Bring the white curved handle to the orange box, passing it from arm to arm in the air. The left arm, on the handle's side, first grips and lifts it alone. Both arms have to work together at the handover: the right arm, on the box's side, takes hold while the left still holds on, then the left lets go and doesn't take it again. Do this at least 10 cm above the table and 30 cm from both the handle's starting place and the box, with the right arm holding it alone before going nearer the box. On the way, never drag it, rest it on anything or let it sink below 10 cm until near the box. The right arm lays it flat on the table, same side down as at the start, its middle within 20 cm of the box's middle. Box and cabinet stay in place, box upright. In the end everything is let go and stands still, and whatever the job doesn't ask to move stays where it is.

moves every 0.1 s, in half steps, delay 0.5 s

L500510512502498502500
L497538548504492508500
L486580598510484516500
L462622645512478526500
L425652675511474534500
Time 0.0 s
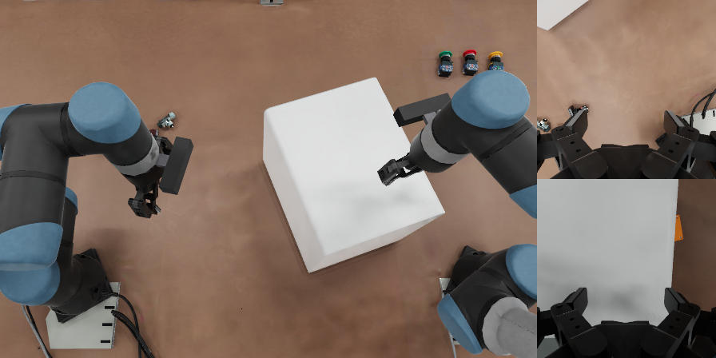C569 R571670319497600505595501532085 L450674313500600498479499402085

L381672686507472540500
L337682675503470542500
L303678649497472542500
L288664610493474540500
L299638571489478534500
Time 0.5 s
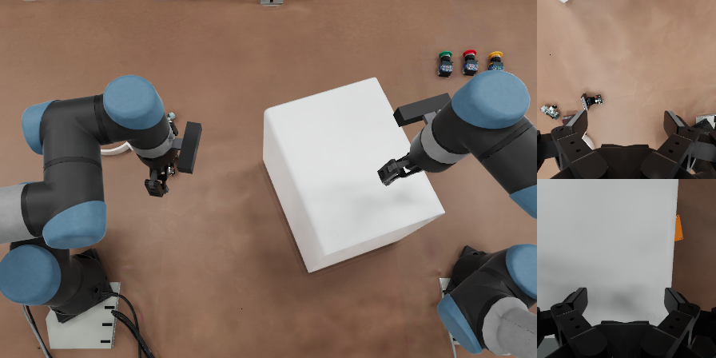C569 R571670319497600505595501532085 L442697340483599505494504400085

L331606535490482526500
L390566514492488516500
L448532501496496508500
L484510496
L494504494
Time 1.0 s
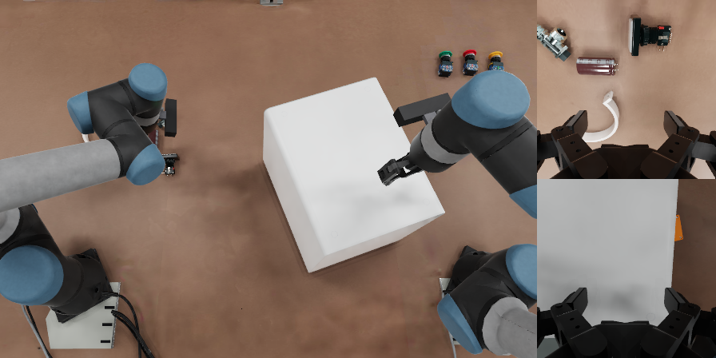C569 R571670319497600505595501532085 L403731368457590497512503401085

L494502496
L496502496
L496504496
L496502496
hold
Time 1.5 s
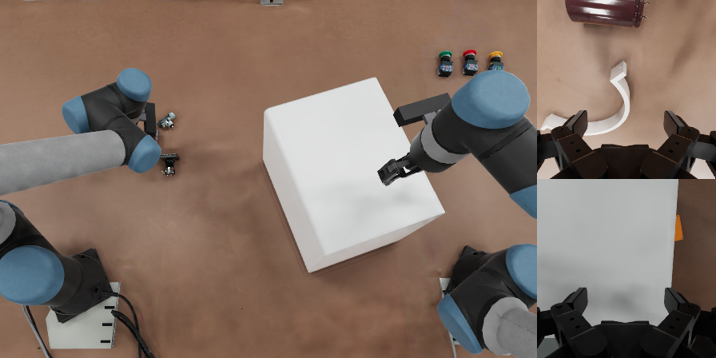C569 R571670319497600505595501532085 L390739370451587492516500401085

hold
hold
hold
L492510500500500500460
L486520498500500500460
L482526498498500500460
